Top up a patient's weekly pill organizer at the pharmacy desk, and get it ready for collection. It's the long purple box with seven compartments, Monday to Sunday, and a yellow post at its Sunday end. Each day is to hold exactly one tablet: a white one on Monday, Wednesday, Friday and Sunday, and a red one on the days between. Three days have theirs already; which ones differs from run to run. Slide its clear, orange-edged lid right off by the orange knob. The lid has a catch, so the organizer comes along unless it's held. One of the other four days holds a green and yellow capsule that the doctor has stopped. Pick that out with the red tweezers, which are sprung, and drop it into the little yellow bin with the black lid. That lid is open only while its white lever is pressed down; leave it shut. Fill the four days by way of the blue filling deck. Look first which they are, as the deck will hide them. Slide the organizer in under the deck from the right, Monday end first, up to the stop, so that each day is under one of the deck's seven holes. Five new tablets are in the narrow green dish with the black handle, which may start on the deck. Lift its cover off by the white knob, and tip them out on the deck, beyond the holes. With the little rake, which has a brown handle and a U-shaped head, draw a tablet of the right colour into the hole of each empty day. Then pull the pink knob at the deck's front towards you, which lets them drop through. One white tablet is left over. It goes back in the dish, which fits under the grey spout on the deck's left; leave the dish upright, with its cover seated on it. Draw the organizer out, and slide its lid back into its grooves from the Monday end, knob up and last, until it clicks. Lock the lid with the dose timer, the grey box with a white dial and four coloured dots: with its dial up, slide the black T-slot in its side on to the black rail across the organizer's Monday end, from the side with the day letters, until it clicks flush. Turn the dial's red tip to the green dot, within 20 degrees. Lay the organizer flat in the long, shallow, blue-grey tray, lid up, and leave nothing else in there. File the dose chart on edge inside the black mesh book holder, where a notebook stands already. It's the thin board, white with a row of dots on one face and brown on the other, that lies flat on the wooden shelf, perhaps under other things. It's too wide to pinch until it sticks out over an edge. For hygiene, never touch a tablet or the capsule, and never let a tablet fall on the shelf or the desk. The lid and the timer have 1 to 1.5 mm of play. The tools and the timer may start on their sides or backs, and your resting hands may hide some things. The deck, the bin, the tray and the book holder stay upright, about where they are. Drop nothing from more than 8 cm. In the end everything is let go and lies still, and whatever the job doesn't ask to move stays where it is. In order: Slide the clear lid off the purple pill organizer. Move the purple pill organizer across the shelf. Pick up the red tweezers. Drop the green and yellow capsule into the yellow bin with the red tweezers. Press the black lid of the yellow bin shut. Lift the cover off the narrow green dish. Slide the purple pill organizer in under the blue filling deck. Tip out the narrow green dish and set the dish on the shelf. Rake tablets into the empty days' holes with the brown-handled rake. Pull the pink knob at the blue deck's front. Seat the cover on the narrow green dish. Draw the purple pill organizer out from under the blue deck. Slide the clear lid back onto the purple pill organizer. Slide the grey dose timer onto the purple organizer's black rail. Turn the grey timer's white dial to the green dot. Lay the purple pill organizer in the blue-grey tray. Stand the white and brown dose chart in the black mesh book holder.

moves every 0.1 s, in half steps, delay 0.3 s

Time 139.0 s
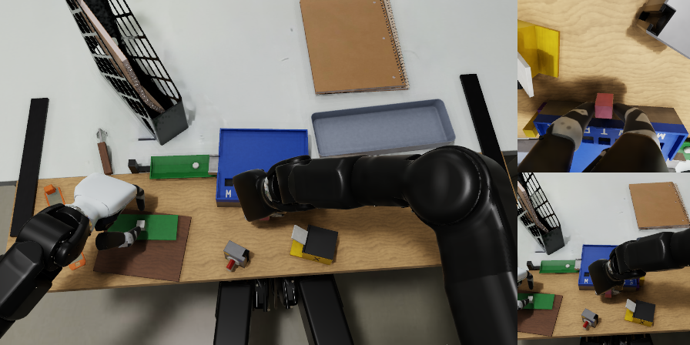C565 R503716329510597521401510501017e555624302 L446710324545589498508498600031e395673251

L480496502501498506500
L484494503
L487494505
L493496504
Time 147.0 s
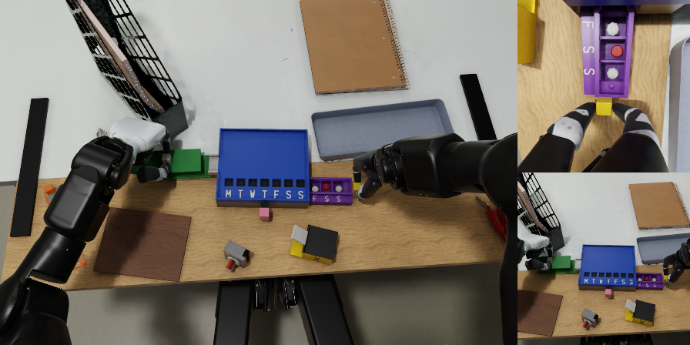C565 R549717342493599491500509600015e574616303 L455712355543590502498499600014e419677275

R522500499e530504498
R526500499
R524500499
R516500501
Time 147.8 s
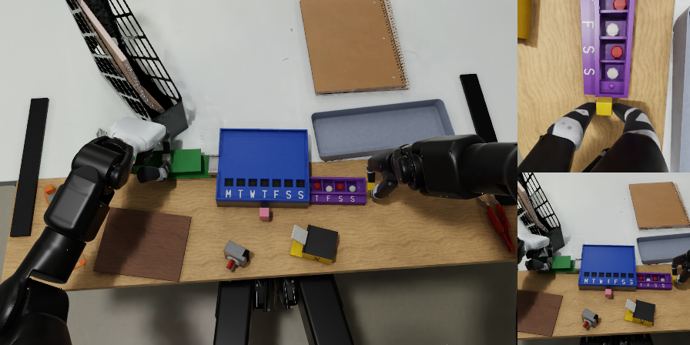C565 R555717342493599492500508600015e581616302 L455712355543590502498499600014e419677275

R504498501
hold
hold
hold
R520500500500500500490 L507508496501498506490
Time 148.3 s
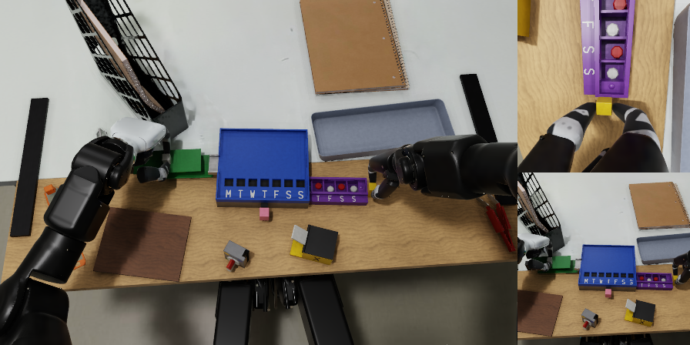C565 R556717342493599492500508600015e581616302 L455712355543590502498499600014e419677275

R541500500 L515516493502496512490
R555500499 L521522492500500510490
R557500499 L517524494499502506490
R555498501e558508486 L516512499
R551498502e558512486 L518502500
R543502501 L516498501
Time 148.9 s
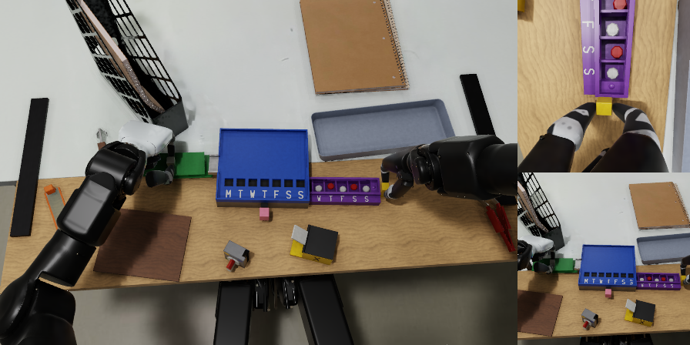C565 R563717342494599492500508600015e586616301 L457715355537593504497497600014e421678275

R536504499 L514500499
R529500500 L512502498e518512500
R522500499 L511502496e518514500
R521500502e529510490 L514502497
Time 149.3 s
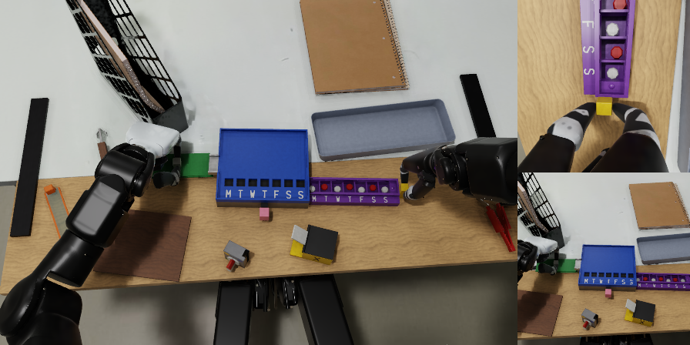C565 R572717342494599491500509600015e594617299 L460716355536593505497496600014e423679276

R519500502e529512490 L507502496
R518502498 L504502497
R512502500
hold
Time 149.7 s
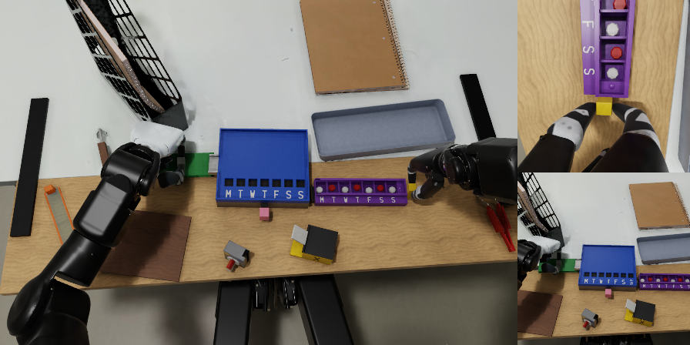C565 R575717342494599491499509600015e598617298 L462716355536593505497496600014e425681276

L499506496497500496490
L495510495498500492490
L495510497500500488490
L493510497500498490490
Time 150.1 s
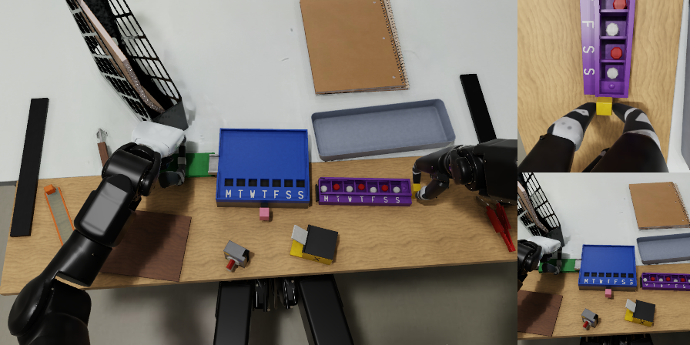C565 R577717341493599491500509600015e600618297 L462716355536593504497496600014e426681276

L493508497499498494524
L495506497498500498524
L496504499498500500513
L498500498500500498505
